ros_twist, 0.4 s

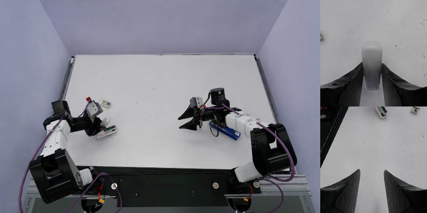R 249 -76 126, -9 98 -18, 100 9 -1, 43. L 252 282 103, 45 -70 -56, -83 -56 3, 28. Camera -157 10 951, 51 1 -86, -1 -100 -1

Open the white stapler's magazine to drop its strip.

right_twist: {linear: {x: 0.000, y: 0.000, z: 0.000}, angular: {x: 0.00, y: 0.00, z: 0.00}}
right_gripper: {position: 0.042}
left_twist: {linear: {x: -0.004, y: 0.007, z: -0.058}, angular: {x: 0.54, y: 0.40, z: 0.00}}
left_gripper: {position: 0.000}
